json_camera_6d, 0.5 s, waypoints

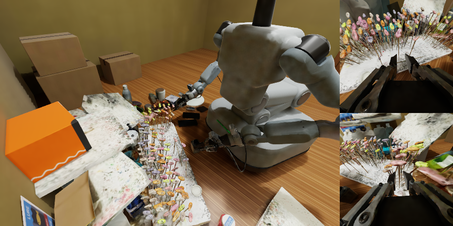R 26 -26 1191, -74 64 -21, -58 -44 68, 22. L 154 204 861, -87 33 36, 10 -61 79, 22. Camera 890, 0 -79 -61
{"right": {"position": [0.026, -0.026, 1.191], "rotation": [-0.345, -0.626, -0.699, -0.582, -0.441, 0.683], "gripper": 0.022}, "left": {"position": [0.154, 0.204, 0.861], "rotation": [-0.474, -0.726, -0.498, 0.099, -0.606, 0.789], "gripper": 0.022}}

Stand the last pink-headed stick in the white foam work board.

{"right": {"position": [0.014, -0.015, 1.187], "rotation": [-0.337, -0.631, -0.699, -0.583, -0.442, 0.681], "gripper": 0.000}, "left": {"position": [0.154, 0.204, 0.861], "rotation": [-0.475, -0.726, -0.498, 0.099, -0.606, 0.789], "gripper": 0.022}}
